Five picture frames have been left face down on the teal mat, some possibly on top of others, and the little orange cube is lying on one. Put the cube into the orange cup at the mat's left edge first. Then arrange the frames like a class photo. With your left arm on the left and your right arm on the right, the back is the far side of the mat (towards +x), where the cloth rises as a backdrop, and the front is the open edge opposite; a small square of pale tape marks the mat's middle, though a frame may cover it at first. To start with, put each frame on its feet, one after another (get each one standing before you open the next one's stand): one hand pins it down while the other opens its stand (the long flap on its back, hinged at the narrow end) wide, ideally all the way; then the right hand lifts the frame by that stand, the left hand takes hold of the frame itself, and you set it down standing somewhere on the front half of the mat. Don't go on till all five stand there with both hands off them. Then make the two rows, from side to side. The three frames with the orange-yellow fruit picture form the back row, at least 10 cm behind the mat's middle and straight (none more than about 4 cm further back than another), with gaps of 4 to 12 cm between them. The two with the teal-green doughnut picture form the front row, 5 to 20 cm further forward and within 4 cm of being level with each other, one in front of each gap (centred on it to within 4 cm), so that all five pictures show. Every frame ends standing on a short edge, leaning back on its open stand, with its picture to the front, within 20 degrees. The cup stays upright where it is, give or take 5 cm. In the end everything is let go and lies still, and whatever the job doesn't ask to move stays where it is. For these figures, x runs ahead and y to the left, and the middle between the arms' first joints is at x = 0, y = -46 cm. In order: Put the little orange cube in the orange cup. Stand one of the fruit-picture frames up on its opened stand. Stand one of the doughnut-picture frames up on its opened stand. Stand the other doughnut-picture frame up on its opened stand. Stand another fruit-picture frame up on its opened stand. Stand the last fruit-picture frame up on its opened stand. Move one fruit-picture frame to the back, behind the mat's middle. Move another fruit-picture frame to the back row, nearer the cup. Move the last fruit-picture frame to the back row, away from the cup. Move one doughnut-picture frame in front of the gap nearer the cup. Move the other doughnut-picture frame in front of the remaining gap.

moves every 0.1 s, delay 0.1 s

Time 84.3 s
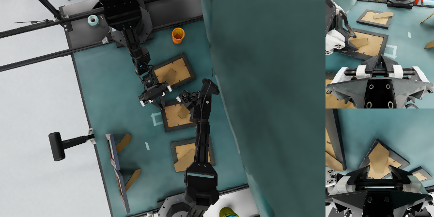C587 R528731260483597483575501434065 L500729262541553426412500452007

R497508497 L501511505504499502500
R497508498 L501511505504499502500
R497508498498500501460 L501510505504499502500
R497508498498500501460 L501511505504499502500
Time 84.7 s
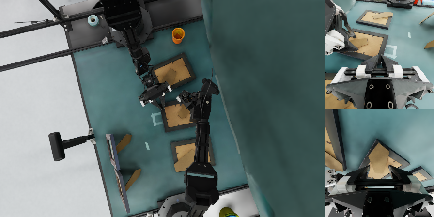C587 R528731260483597483575501434059 L500729262541553426412500452007

R496508499499500501460 L501510505504500501500
R499508498498500500460 L501511505503500501500
R499508498499500500460 L501511506503499502500
R499508498499500500460 L501511506504499502500
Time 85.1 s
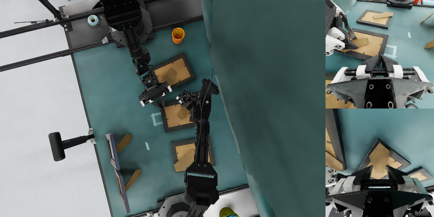C587 R528731260483597483575502433046 L500729262541553426412500452007

R501502499502500497490 L501510505504499501500
R502495501505500494490 L501511506504499501500
R501490500511500488490 L501510505503499501500
R501486499515500482490 L500511505503500501500
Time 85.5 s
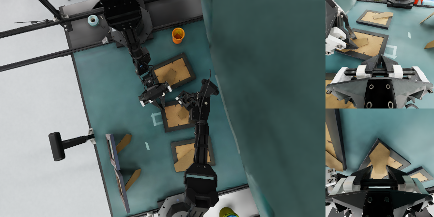C587 R528731260486598486575501434046 L500729262541553426412500452007

R500482499519500478490 L500510505503500501500
R499478499520499477490 L501510505504500501500
R498478498521499477490 L501510506504499502500
R496479498521498477490 L501511506503499502500
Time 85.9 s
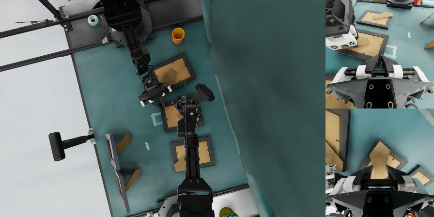C587 R527728260511599506573496432046 L500729261541553426412500452007

R496480497520498478490 L501511506504499502500
R495481497519498479490 L501511506504499502500
R495484497516498483490 L501511506504499502500
R496485498513497486490 L500512506504499502500
